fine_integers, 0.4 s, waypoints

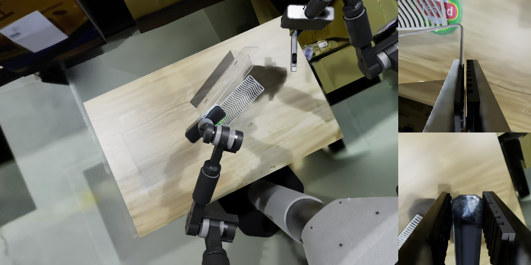R 567 -385 184, 1 0 -100, -67 -74 -1, 21. L 541 62 123, 23 -15 -96, -2 99 -16, 2. Camera 446 165 1169, 6 -6 -100, -64 -77 0
56669,-38477,18390,-29282,11307,-166,2084,54149,6222,12253,-612,29034,-2268,236

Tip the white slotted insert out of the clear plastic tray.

56694,-38479,18398,-29287,11297,-167,0,52657,7911,12779,-1807,30927,-3347,0
